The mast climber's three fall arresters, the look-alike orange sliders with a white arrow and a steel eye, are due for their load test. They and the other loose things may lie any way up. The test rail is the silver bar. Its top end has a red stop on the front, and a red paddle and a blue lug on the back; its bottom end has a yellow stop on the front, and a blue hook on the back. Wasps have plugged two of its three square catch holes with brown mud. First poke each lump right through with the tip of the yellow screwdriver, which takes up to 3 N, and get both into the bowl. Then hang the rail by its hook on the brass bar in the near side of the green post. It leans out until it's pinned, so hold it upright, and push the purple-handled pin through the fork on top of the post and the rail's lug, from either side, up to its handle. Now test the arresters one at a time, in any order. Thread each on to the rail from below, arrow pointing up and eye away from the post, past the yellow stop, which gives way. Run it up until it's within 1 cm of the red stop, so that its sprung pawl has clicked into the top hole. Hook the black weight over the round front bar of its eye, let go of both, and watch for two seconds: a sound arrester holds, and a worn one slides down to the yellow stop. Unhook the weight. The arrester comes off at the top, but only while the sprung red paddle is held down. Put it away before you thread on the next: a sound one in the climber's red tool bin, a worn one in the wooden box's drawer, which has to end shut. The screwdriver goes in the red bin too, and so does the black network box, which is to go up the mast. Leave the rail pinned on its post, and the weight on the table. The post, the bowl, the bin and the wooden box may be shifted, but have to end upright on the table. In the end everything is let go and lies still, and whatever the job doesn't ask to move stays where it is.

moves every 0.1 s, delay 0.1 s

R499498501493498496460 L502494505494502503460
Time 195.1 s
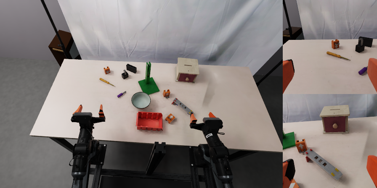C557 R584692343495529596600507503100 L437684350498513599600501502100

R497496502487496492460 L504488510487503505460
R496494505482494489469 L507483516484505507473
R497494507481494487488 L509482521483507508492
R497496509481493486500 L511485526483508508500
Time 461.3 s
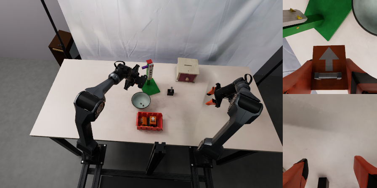C557 R611716381463592517476508403063 L494698403523588542456548424039

L536488481496497484490
L539492488496496484490
L542495494497496484490
L543498498497496484490
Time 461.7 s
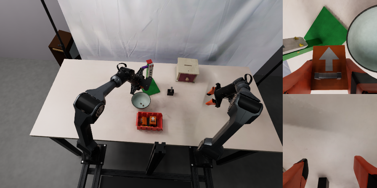C557 R611716381463592517476508403063 L504698395534587535465547419039

L545503498495495484490
L546505498494494484490
L544502499495494485490
L544501499495493485490
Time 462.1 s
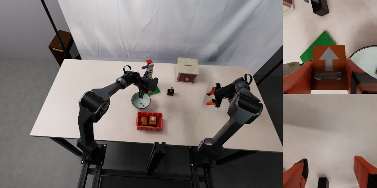C557 R611716381463592517476508403063 L517703391545585529476543413039

L545501499494492484490
L541501500494492486490
L541502498494492486490
L543503497493491485490
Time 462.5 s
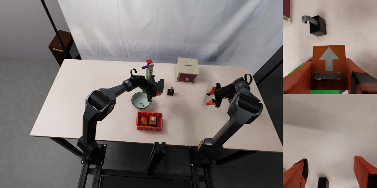C557 R611716381463592517476508403063 L529708387553581524488535407039

L538501499494492487490
L538503498493490487490
L539504497492489487490
L534502498493490488490
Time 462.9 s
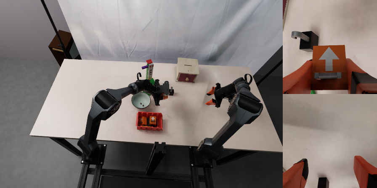C557 R611716381463592517476508403063 L540713384560577521500525403039

L534505496492490489490
L536507496491488488490
L530504499493490490490
L530507497493489491490
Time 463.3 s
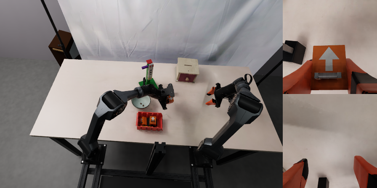C557 R611716381463592517476508403063 L550719379564574518513513402039

L529510496492489491490
L524505500495491492490
L518508501497494494490
L514508503499496495490
